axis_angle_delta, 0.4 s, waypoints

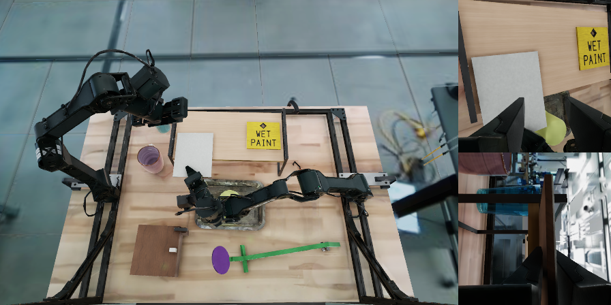R 49 141 152, 86 50 0, 0 1 100, 5. L 135 161 330, 22 -45 -86, -11 -89 44, 32. Camera -300 -7 1038, 42 1 -91, 0 -100 -1

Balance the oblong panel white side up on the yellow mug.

right position: 0.0 0.1 1.7; rotation: 0.98 0.19 -0.06 0.3; gripper: 0.0
left position: 0.0 0.0 0.0; rotation: -0.91 -0.42 -0.06 0.1; gripper: 3.2
